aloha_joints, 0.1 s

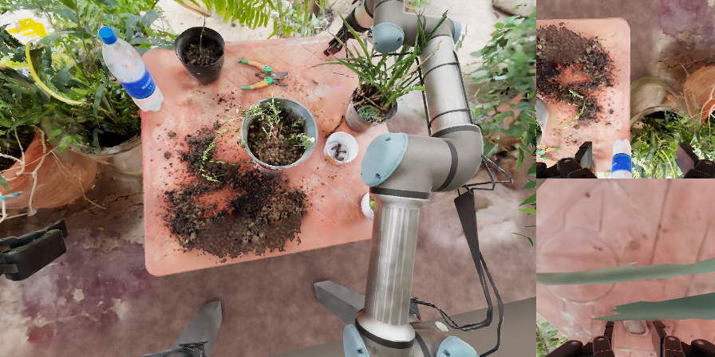R joints 76 -16 20 -103 -72 -65, 960 -322 18, 21 27 -94, -79 61 0, 42. L joints 71 -125 112 -102 -81 -15, 376 360 413, 45 1 -89, 3 100 2, 87. Camera 315 77 773, 24 -12 -96, -16 -98 8
[1.242, -2.186, 1.958, -1.781, -1.421, -0.261, 0.99, 1.323, -0.272, 0.355, -1.801, -1.253, -1.130, 0.47]

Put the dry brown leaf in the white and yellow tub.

[1.242, -2.186, 1.958, -1.781, -1.421, -0.261, 0.99, 1.324, -0.270, 0.359, -1.806, -1.253, -1.130, 0.47]
